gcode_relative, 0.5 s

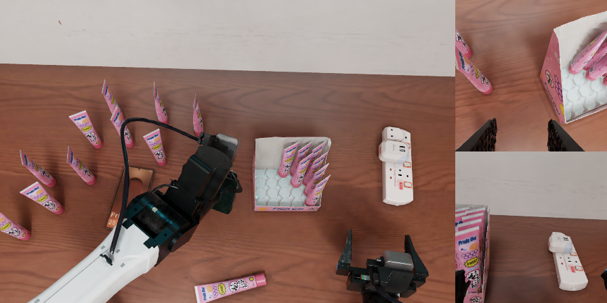R 242 -267 196, 99 -12 -6, -11 -98 15, 96. L 362 23 201, 66 -27 -70, -34 -94 5, 33. Camera 75 -4 878, 44 2 -90, 4 -100 0

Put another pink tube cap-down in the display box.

T2 G91 G1 X-25.9 Y49.4 Z-0.9 A-2.2 B-0.4 C13.0 S34.1
